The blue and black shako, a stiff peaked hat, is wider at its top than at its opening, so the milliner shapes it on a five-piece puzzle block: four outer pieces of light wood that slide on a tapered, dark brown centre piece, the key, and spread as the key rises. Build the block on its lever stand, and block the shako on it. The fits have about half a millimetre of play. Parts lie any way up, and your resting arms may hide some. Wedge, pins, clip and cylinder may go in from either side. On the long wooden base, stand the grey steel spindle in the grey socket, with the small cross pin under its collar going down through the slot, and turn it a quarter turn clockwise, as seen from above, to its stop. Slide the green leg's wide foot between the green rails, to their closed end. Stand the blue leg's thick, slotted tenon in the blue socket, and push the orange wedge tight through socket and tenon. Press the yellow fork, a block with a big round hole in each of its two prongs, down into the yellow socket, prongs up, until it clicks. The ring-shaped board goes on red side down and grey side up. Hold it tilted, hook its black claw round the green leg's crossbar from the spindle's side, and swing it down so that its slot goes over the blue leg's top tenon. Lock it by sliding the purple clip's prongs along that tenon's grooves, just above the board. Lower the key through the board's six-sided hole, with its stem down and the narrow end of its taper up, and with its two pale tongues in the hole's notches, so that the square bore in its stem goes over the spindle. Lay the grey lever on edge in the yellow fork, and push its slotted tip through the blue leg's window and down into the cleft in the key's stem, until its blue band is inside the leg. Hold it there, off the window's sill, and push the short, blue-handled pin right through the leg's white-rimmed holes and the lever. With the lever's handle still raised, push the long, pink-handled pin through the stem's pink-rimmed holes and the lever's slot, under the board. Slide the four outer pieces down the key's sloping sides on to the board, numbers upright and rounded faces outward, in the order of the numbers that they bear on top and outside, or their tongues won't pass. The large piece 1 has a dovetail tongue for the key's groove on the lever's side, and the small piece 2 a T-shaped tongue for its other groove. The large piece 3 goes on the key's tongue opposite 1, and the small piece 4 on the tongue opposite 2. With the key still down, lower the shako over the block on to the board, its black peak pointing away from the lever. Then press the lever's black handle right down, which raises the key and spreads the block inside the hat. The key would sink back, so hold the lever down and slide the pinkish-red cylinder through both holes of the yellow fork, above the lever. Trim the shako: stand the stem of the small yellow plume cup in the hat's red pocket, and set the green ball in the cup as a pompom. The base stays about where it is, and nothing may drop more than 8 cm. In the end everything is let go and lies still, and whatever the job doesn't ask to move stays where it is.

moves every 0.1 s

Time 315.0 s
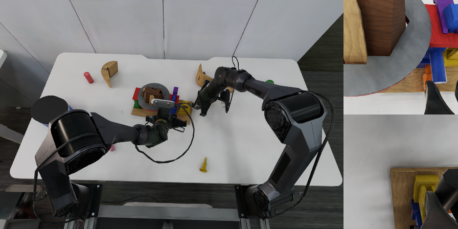C564 R531669342471596505483500402020 L502669329520572567598489482026

L481489467499500502500
L479494468499499502500
L475497470499496502500
L472498472499492501500
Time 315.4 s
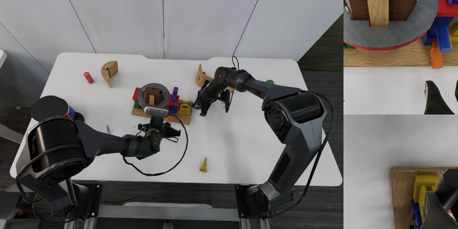C564 R531669342471596505483500402020 L494668318517574565598493482026

L468500473499489500500
L477499482499491499500
L475500484500491499514
L471501483501489500514
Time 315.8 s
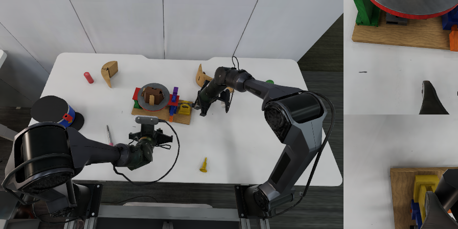C564 R531669342471596505483500402020 L485669311511575566599493492035

L464503480501487501508
L473501486501489500500
L471500487501489500500
L468500486502488500500
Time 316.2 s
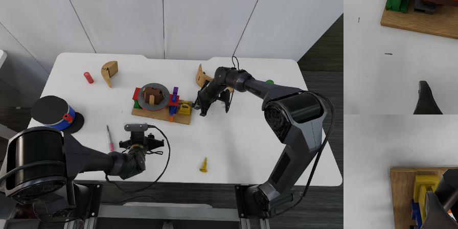C564 R531669342471596505483500402020 L475670306502575566600494504039

L461501484502486501500
L471501489502489501500
L470500490503489501500
L466499489503488501500
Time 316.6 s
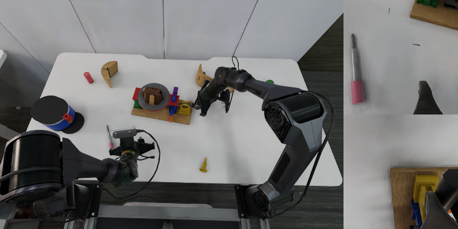C564 R531669342471596505483500402020 L465671301492574567599496516039

L459500486504486501500
L469499490503489501500
L470500491503490501500
L470501491502492501500
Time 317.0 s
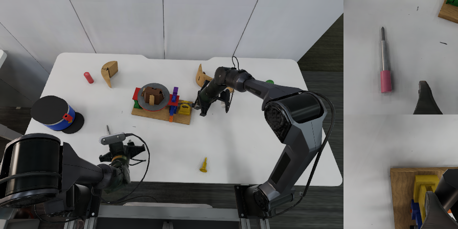C564 R531669342471596505483500402020 L455672298484572567596496527039

L469502491502491501500
L474502493502493502500
L480503494501494501500
L482505494500495502500
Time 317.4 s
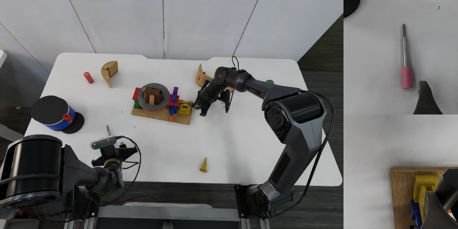C564 R531669342471596505483500402020 L447673295479572566594496534039

L484506494499496502500
L487506494498497502500
L489506494498497501500
L490506495498498501500
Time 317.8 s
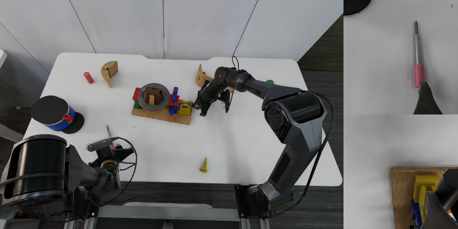C564 R531669342471596505483500402020 L443674294476573564592497538039

L492507496498498501500
L493509497497499501500
L495509497497500502500
L495506498
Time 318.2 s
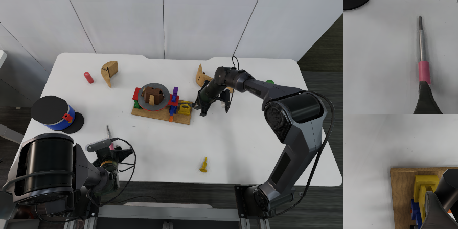C564 R531669342471596505483500402020 L443676293476574563592498538039

L496503498
L496502499
L496502499
L496502499
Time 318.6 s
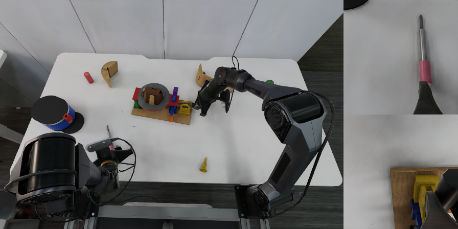C564 R531669342471596505483500402020 L442677293475574562592499538039

L497501499
L498500499
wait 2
L497503503
L496506506
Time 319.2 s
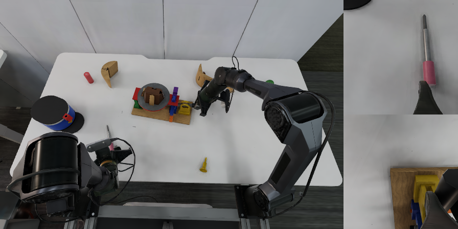C564 R531669342471596505483500402020 L441678293474574562592500539039

L494511510501500499500
L495513513
L496513515
L498511515
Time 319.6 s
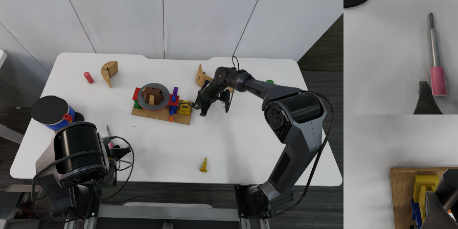C564 R531669342471596505483500402020 L438682296474575561592501539039

L500508513
L501506511
L502505510
L502505510
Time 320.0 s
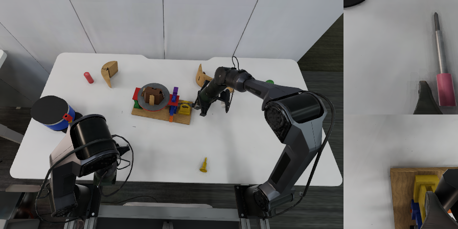C564 R531669342471596505483500402020 L436685298473575561592501539039

L504503509502501498500
L505503510502501498500
L505503511502501498500
L505503510503500498500
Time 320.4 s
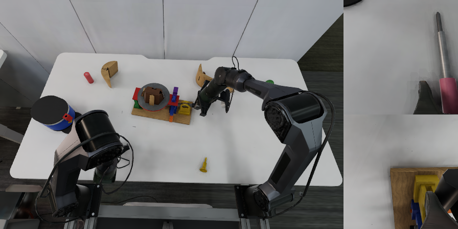C564 R531669342471596505483500402020 L436687300474575560592501538039

L505501509503500498500
L505500507503500498500
L506499506503501498461
L506498506503500498461
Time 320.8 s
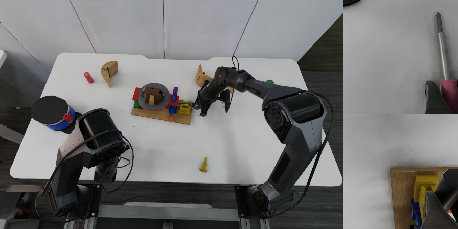C564 R531669342471596505483500402020 L436688300474575561592501539020

L505498506502500498476
L505498505502500498485
L504498504502501499485
L504498503502501499486
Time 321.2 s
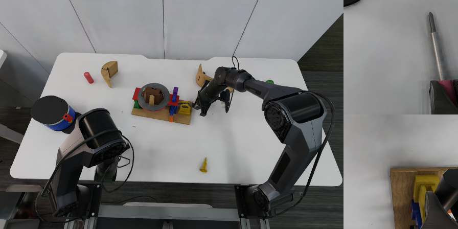C564 R531669342471596505483500402020 L436687301474575561592500539016

L503499503
L502499502
hold
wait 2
L500494500
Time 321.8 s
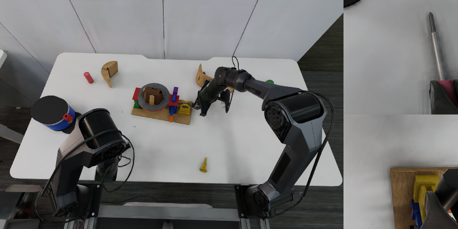C564 R531669342471596505483500402020 L437687302475574562592499539016

L500488500
L500480499
L498475497
L507475502497508502490
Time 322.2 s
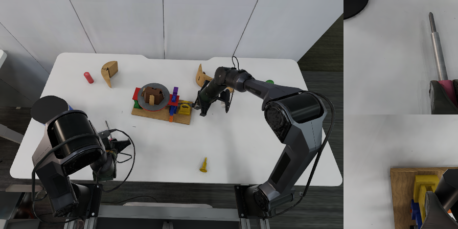C564 R531669342471596505483500402020 L439680304477573565592495538016

L517477509497516502490
L528486512497520502490
L536493513497521501490
L538497512497519500490
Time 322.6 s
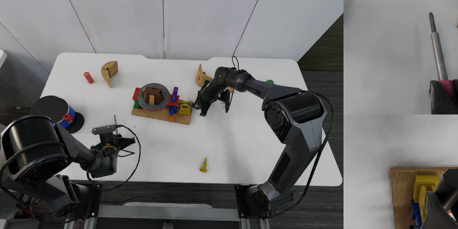C564 R531669342471596505483500402020 L446675307487574566597497522016

L541502510497517499490
L542506508496516498490
L544509507495516498490
L532509503495512500490
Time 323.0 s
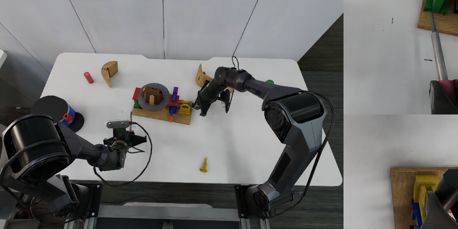C564 R531669342471596505483500402020 L461675311502576565600493504016

L530510504496513501490
L529510507497513502490
L529510508497514502490
L522508506498511502490
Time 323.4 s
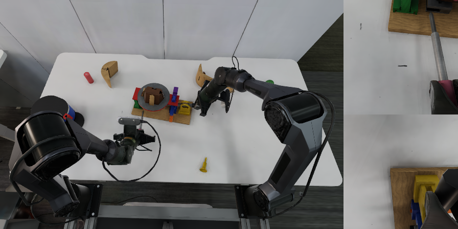C564 R531669342471596505483500402020 L470677314510577563599494492016

L516506506499509502490
L513505507499508502490
L512504507500508502490
L511504506500508502490
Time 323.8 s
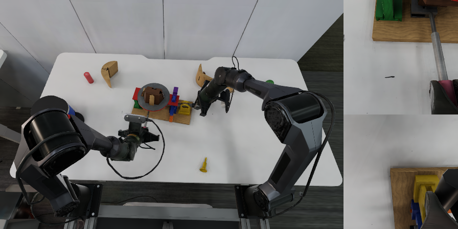C564 R531669342471596505483500402020 L474677316515576563599494484016

L508504504499506502490
L506504505499505502490
L505504505499504502490
L505503506500504502490
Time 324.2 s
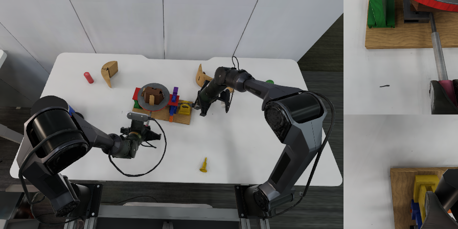C564 R531669342471596505483500402020 L476678319517576563598495480016

L505503506500504502490
L503503504499503502490
L502503501499503502490
L501504499498502502490
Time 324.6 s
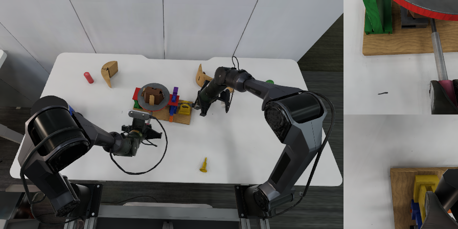C564 R531669342471596505483500402020 L477677320517575563598496479016

L501504498
L501504498
L500503499
L500503499
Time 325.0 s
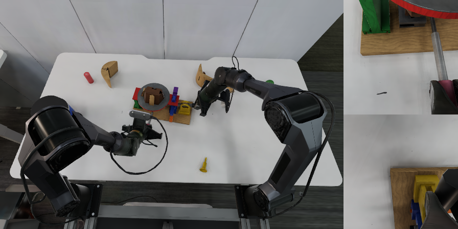C564 R531669342471596505483500402020 L478678320518576562597496477016

L499502499
hold
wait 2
R500500500501500501490
hold
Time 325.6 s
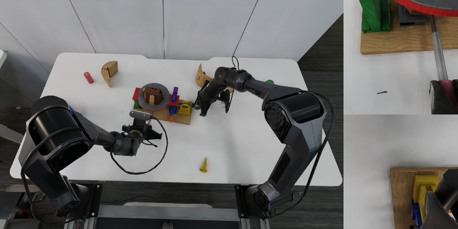C564 R531669342471595505483500402020 L477678320517577562597497477016

R501501500
hold
R501501500500500502490
hold
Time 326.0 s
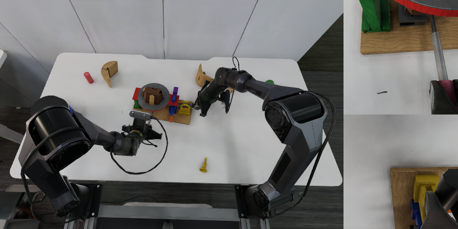C564 R531669341470595505482500402020 L477678320517577562597497477016

hold
R501500500
R501500500
R500501500500500501490
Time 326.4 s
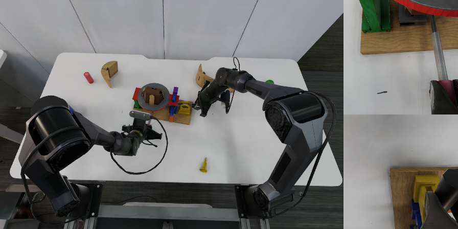C564 R531669341469595505483500402020 L477678320517577562597497477016

hold
hold
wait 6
L500500501
L500500502501501500490
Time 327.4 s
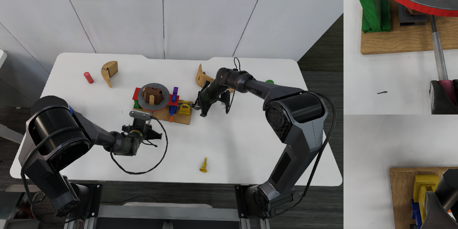C564 R531669341468595505482500402020 L477678320517577562597497477016

L500500502
L500499502
L500499503501502501490
L499499503
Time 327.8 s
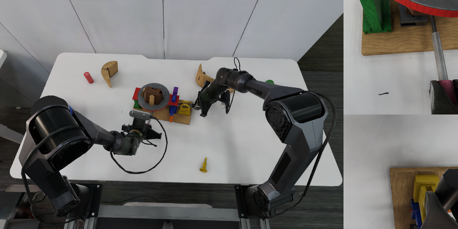C564 R531669341468595505482500402020 L477678320517577562597497476016

L500499503
L500498503
L501498502
L502499501
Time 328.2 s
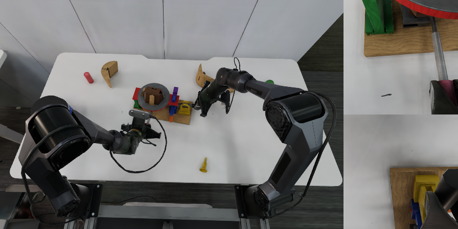C564 R531669341468595505482500402020 L476678321517577562597498476016

L502498501
L502498501
L502498501
L502499501
L502499501
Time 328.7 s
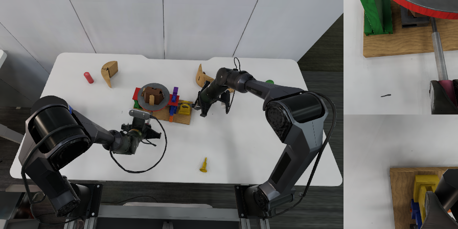C564 R531669341468595505482500402020 L476678321517577562597498475016

L502499501
L501499501
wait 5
L501499501
L501498501
L501499502500500501490
L501499502
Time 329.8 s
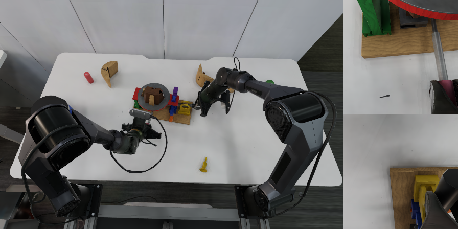C564 R531669342468595506482500402020 L477678321518577562597498475016

L501499503
L500499503
L501499504
L501499504
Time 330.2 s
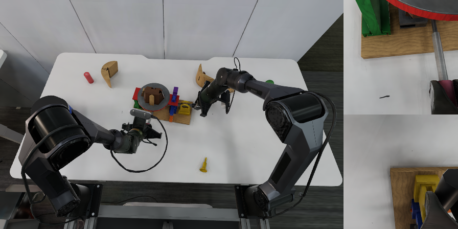C564 R531669342468595506482500402020 L477679321517577561597499474016

L501498505
L500498506
L500498507
L500498507
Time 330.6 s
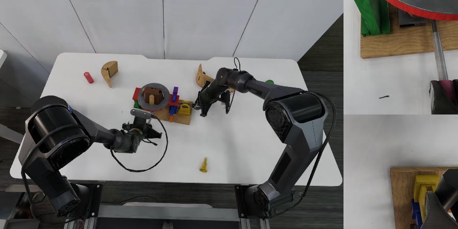C564 R531669342468595506482500402020 L477679321517578560597499474016

L500498508
L500497508
L500497509
L501497510
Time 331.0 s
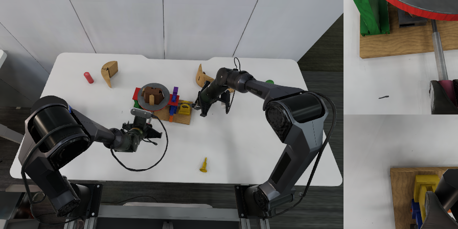C564 R531669342468595506482500402020 L477679321517578560597498474016

L501497510
L500496511
L500496510503499499490
L500495510503499499490
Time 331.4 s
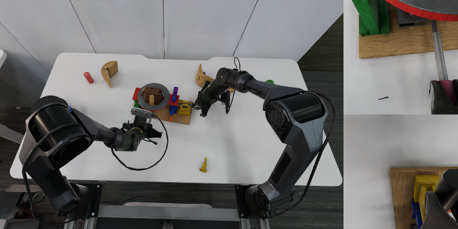C564 R531669342468595506482500402020 L477679322517579559596498474016

L500495510503499499490
L500495509503499499490
L500495508503499499490
L501495507503499499490
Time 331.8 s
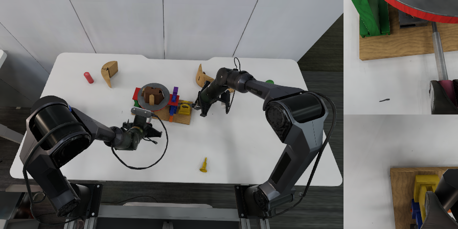C564 R531669342468595506482500402020 L477680322517579559596499474016

L501495506503499499490
L501495506503499499490
L501495505503499499490
L501495505
L500495505
L501495504
L501496504
L501496504
L501496504
L501496504
L500496503
L500496503
L500497503
L500497503
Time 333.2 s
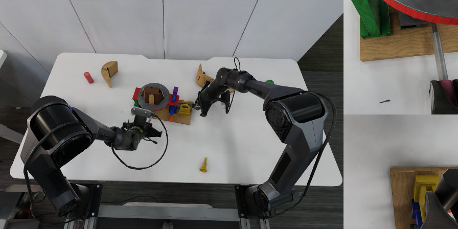C564 R531669342468595506482500402020 L477680322517579559596499474016

L500497503
L500497503
hold
L500503495497501501490
